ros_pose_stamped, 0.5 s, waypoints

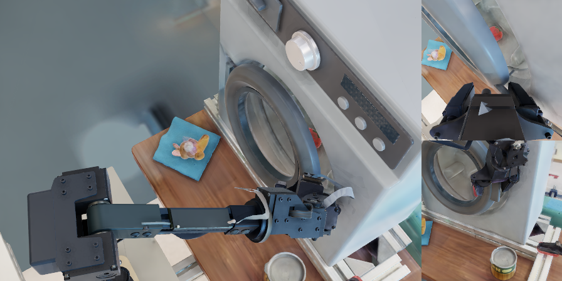R 316 -23 226, 36 40 -85, 72 -70 -2, 48. Camera 56 -206 936, 24 41 -88, 86 -51 0
pose: {position: {x: 0.3165, y: -0.0227, z: 0.2260}, orientation: {x: -0.886, y: -0.372, z: -0.252, w: 0.119}}
gripper: {position: 0.0480}

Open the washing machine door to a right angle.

pose: {position: {x: 0.2630, y: -0.0204, z: 0.2322}, orientation: {x: -0.856, y: -0.462, z: -0.203, w: 0.111}}
gripper: {position: 0.0482}
